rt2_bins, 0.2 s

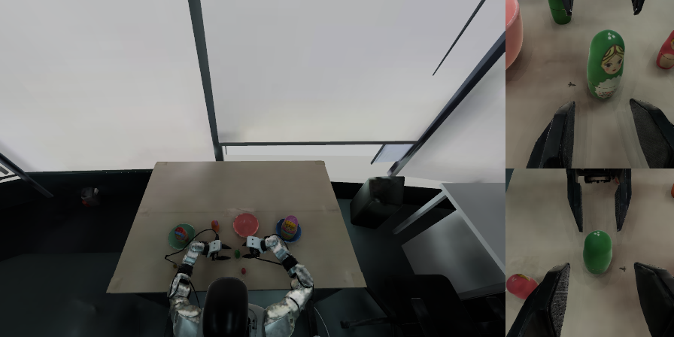R 295 -28 71, 0 82 -57, 100 -1 -2, 49. L 297 49 35, 1 -91 -41, -100 -1 1, 42. Camera -46 -45 1077, 65 -2 -76, -1 -100 2

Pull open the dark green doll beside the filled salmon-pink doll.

0 127 142 120 128 128 128 102 127 114 122 128 128 128 122
